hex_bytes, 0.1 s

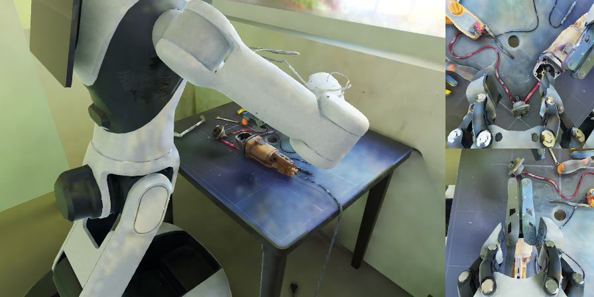R 137 492 922, -52 64 57, 73 -1 68, 50. L 83 490 1068, 65 74 -18, -15 -11 -98, 63. Camera 649, 0 55 84, 100 0 0

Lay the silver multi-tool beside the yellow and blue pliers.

800800800800800800EBB8208697E477182189B77B
